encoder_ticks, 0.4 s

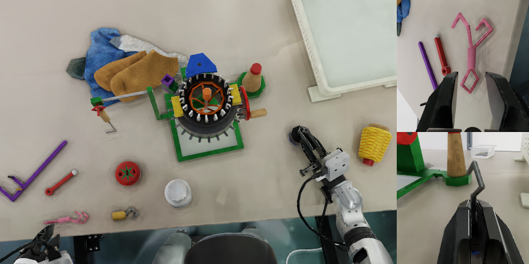R joints -8 -52 34 23 59 -42 24, 314 -206 45, 89 47 1, 47 -89 -1, 5. L joints -29 115 -111 7 7 -45 54, 118 343 47, 72 -22 -65, -69 -16 -71, 26. Camera 90 39 927, 26 -1 -96, -4 -100 0
1952,1457,2431,2311,2724,1576,2323,5,1719,3357,786,2132,2126,1533,2658,26

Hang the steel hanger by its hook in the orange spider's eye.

1940,1412,2511,2328,2783,1520,2286,0,1719,3357,786,2132,2126,1533,2658,27
